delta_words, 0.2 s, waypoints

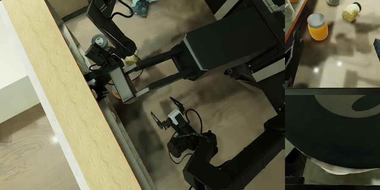R -220 693 121, -69 46 -56, -63 1 78, 86. L 85 778 88, -59 37 72, 77 0 63, 101. Camera 1055, 0 98 18, 100 0 0

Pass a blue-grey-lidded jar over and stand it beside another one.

R right 1 down 2 tipaway 1 close 17 L right 1 down 2 near 1 tipaway 0 open 1
